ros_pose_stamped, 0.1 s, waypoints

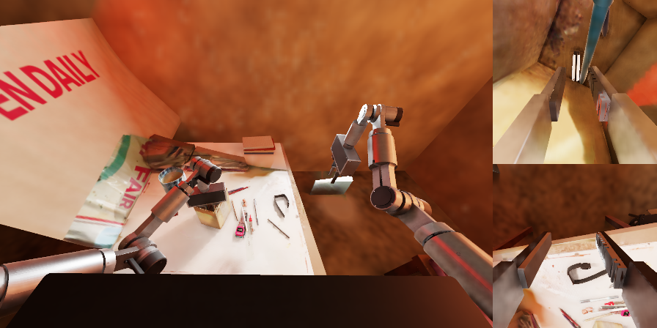R 643 -372 215, 1 0 -100, -99 13 -1, 41. L 546 170 78, 0 -1 -100, 21 -98 0, 21. Base. Head 0 43. Camera 140 -1 775, 72 1 -69, 1 -100 -1
right_pose: {position: {x: 0.6430, y: -0.3724, z: 0.2148}, orientation: {x: -0.660, y: 0.751, z: -0.003, w: 0.003}}
right_gripper: {position: 0.0409}
left_pose: {position: {x: 0.5464, y: 0.1704, z: 0.0780}, orientation: {x: 0.995, y: 0.103, z: -0.002, w: 0.002}}
left_gripper: {position: 0.0208}
base: {forward: 0.0000, left: 0.0000, turn_left: 0.000}
head: {pan: 0.000, tilt: 0.748}

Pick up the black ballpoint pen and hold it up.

right_pose: {position: {x: 0.6430, y: -0.3723, z: 0.2145}, orientation: {x: -0.660, y: 0.752, z: -0.003, w: 0.004}}
right_gripper: {position: 0.0401}
left_pose: {position: {x: 0.5483, y: 0.1681, z: 0.0944}, orientation: {x: 0.995, y: 0.102, z: 0.001, w: 0.001}}
left_gripper: {position: 0.0189}
base: {forward: -0.0002, left: 0.0000, turn_left: 0.001}
head: {pan: 0.000, tilt: 0.747}
